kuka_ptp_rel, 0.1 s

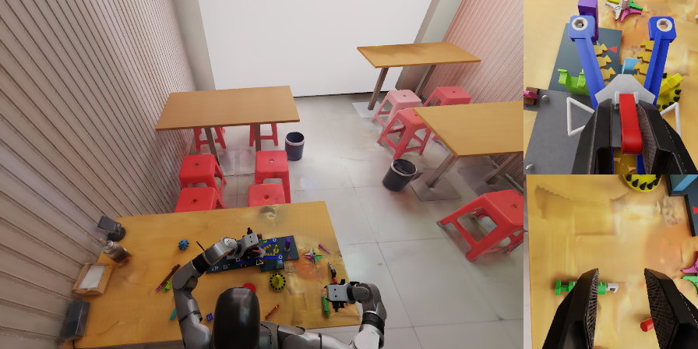R joints 56 -87 -37 16 46 -46 76, 148 -302 132, 24 58 -77, 97 -8 24, 31. L joints -93 42 -57 6 -64 59 -34, 314 -49 176, 13 -70 -70, -98 -21 3, 16. Camera -74 -67 1085, 67 -2 -74, -6 -100 -3

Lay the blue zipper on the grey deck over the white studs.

R: GRIP(31.7)
L: PTP_REL {A1 0.07, A2 0.65, A3 -1.13, A4 1.81, A5 1.91, A6 -2.44, A7 -3.25}
L: GRIP(0.0)
